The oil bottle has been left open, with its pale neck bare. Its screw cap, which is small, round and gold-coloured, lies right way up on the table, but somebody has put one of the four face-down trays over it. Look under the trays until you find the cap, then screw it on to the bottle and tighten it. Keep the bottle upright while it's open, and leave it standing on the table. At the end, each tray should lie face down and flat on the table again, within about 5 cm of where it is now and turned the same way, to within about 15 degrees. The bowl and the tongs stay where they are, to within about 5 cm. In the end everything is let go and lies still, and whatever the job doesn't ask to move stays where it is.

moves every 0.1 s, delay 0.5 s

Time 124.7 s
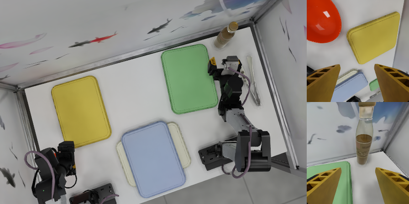C586 R578773319497536593600500503074 L421767219500594534504466594074

R481506461488497502500 L526511489499514498500
R489501474493499502500 L520509491499510498500
R490503474492499501500 L520509490499510498500
R488507468489499501500 L523510489499511498500
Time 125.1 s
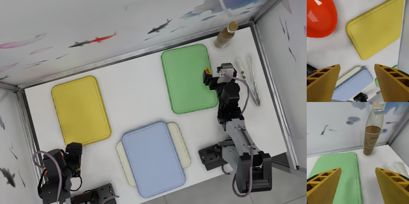C586 R572774308491547588600502509074 L427768217504594533515466593074

R483502465489497501500 L527511488499513498500
R489496479494500502500 L520509490498510498500
R488494480494500502500 L519509490498509499500
R486493476492500502500 L522510490498510499500
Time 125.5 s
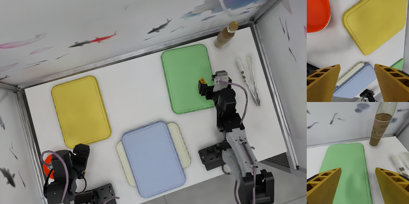C586 R566775297486558580599504514074 L433770215507594533526467590074

R482492470491499502500 L525511488498512498500
R488489483496501503500 L517510491499507498500
R488490483495501503500 L517509491499507498500
R486493476492500502500 L521509491500509498500
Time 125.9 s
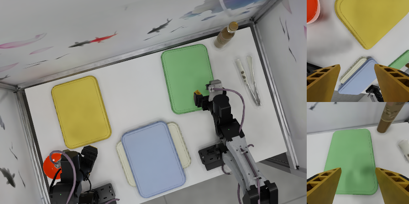C586 R561779285482570570598507519074 L439771213512594532538466586074

R481494469490499502500 L524510491499511498500
R487492481494501503500 L517509493499507499500
R487492482494503503500 L517509492499507499500
R486493476492502502500 L519510491499508499500
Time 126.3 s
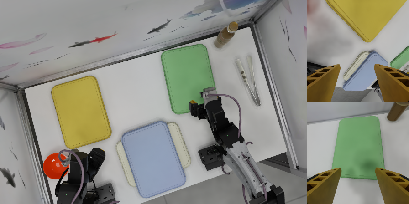C586 R556779274478577560597510523074 L446772211516595529549467581074

R481495469490500502500 L522512490498510500500
R487494481493502503500 L515510493498506500500
R487494480493503503500 L514511492498506500500
R484496474490501502500 L517512492499508500500
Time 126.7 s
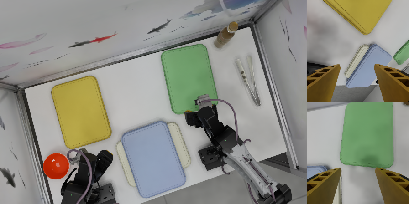C586 R550779264475584548595513527074 L452773209520594527558466574074

R480497467488500502500 L521513490499510500500
R485497477491502502500 L514511492498506501500
R484497475489502503500 L513512491498506501500
R482498470487500502500 L516513492498508501500
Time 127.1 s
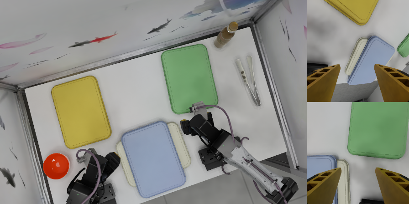C586 R545779254472588538594517530074 L459774208524594524566466567074

R478498463485499502500 L520514490498510501500
R484498472488500502500 L513513491498507501500
R484500471488501502500 L513514491499507501500
R483503468487500502500 L516516491499509500500
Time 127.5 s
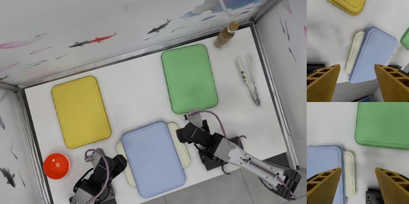C586 R540779244471592528593520532074 L465776206526594522573466559074

R480503464486499502500 L518518490498510501500
R483501472488500502500 L512516490497507501500
R485503476489500502500 L511514490498507501500
R486504479491500502500 L510514491498507500500
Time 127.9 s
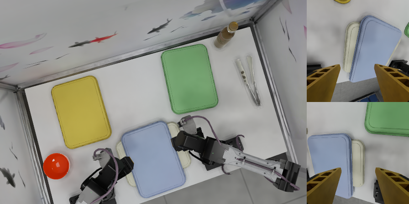C586 R535780234470594515591524533074 L471778204528594519580466550074

R488505480492500501500 L510514491498507501500
R492507482492500500500 L507514490498506501500
R495507485493500499500 L506512491498506500500
R498508487494500499500 L504511492498505500500
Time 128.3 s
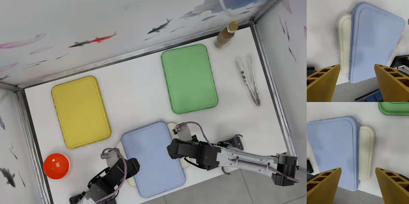C586 R531782225470595503590527533074 L477781203530594516584466542074

R499508488495500498500 L504511492498505501500
R500509489496500498500 L504510492498505501500
R501511490496499497500 L504510492498504500500
R502511490496499497500 L504509493499504500500
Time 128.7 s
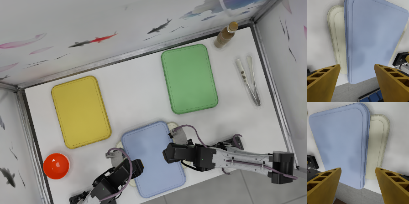C586 R526783220467594497589532532074 L480783202530594514586466538074

R504511492496500497500 L503508492499503500500
R505509494497500497500 L500509492498503500500
R506508496498500497500 L499508493
R506508497498500497500 L499508494
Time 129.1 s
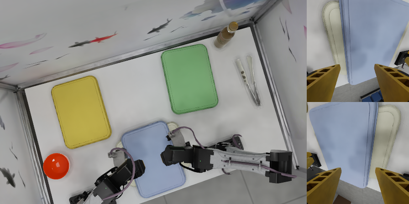C586 R524784216466594492588535532074 L482784201530594513588467534074

R506508497499500497500 L499507495
R506508498499500497500 L499507495
R505508498499500497500 L499507494
R505507498499500497500 L499507494
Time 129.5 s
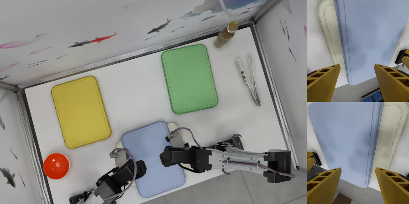C586 R523785215466593490588536531074 L483784201531594513588466532074

R505507498499500497500 L499507494
R505507498499500497500 L499507494
R505507498499500497500 L499507494
R505507498499500497500 L499505495
R505507498499500497500 L501503497
R505507498499500497500 L501501498
R505506498
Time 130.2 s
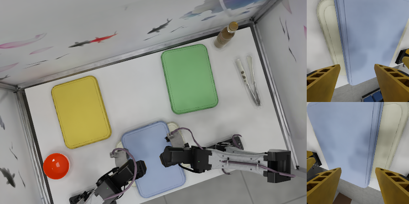C586 R523785215466593490588536531074 L483785201531594513589467532074

R503504498
R502502499
R501502499
R501501500
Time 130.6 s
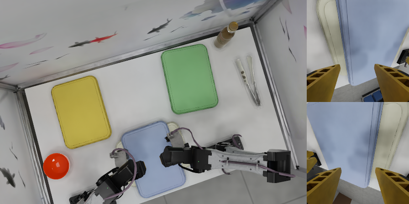C586 R524785215467594490588535531074 L483786200531594512589467532074

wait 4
R501509500 L500508501
R501516501 L499515501
R503519501 L497518500499501501500
R503516501 L497516500
R502509502 L498509501
R502507502 L498507501
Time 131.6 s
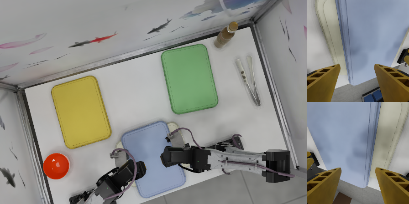C586 R524786214468594489589534531074 L483786200532594511589467532074

R501507502 L498507501
R501508502 L497508501
R502508502 L497508500
R501508501 L497508501
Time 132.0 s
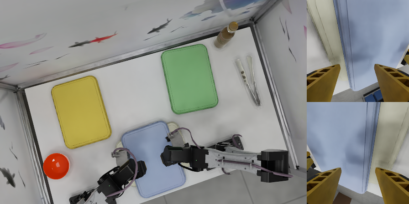C586 R525792214468594489589534531074 L483791200531594510589467530074

R501508501 L497509501
R501507502 L496509500
R503507502 L495509499
R504508502 L494509498499499503500
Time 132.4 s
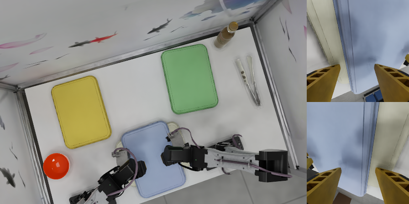C586 R525794214469594488589534531074 L483794199532594510590467529074

R504507502 L494509498499499503500
R504507502 L494509499499499503500
R505507502 L493509499498499503500
R505507502 L493509499498499503500
